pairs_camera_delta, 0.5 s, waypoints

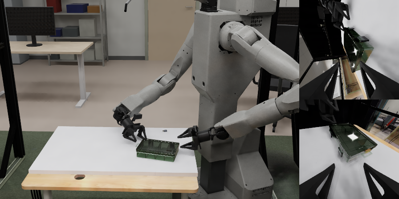R -51 215 1886, 57 63 -52, -71 6 -71, 75. L 159 215 1772, -96 26 9, 27 90 33, 56. Camera 881, 0 -94 -34

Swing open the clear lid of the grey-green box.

R: position x=+22 y=+2 z=-10 rotation rx=-0.6 ry=+0.0 rz=-0.2 grip=+1 | L: position x=-12 y=-1 z=+2 rotation rx=+0.0 ry=-0.1 rz=+0.1 grip=+1
